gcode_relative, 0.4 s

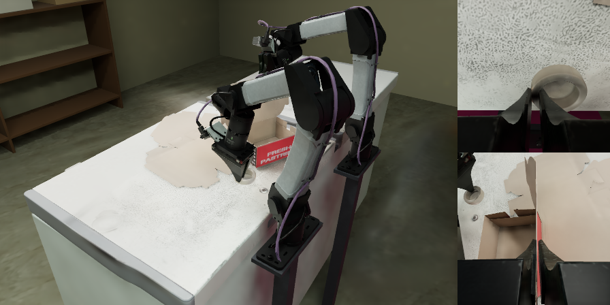R 345 -147 202, 27 91 -31, 91 -35 -22, 2. L 206 159 68, 25 1 -97, 4 -100 0, 9. Camera -284 844 651, 52 -68 -52, -80 -60 0

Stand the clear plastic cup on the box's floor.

T1 G91 G1 X5.4 Y5.4 Z43.5 A0.4 B1.4 C-1.5 S0.0
T2 G91 G1 X17.1 Y85.3 Z33.5 A-0.1 B0.1 C17.7 S3.4
